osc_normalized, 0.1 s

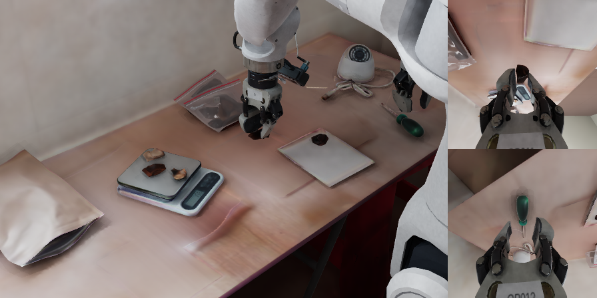R 330 -266 59, -5 2 -100, 42 91 0, 45. L 468 61 68, 1 0 -100, -100 -3 -1, 22. Camera -253 815 732, 61 -56 -56, -67 -74 0

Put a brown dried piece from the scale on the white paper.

[0.000, 0.000, 0.000, 0.000, 0.000, 0.000, 0.26, -0.031, -0.068, -0.009, 0.004, -0.003, 0.108, 0.72]
